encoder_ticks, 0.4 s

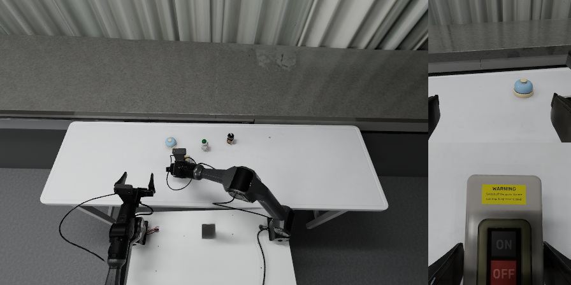R joints 68 127 -95 -32 55 83, 274 112 37, 45 1 -89, -1 -100 -2, 57. L joints -1 0 3 -7 12 5, 184 277 174, 99 -6 -14, -7 -99 -7, 100. Camera -170 -17 1029, 51 -2 -86, -3 -100 0
2825,3497,964,1679,2677,2994,57,2041,2050,2085,1973,2181,2100,100

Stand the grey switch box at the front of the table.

2832,3500,962,1655,2685,3007,42,2041,2050,2085,1973,2181,2100,100
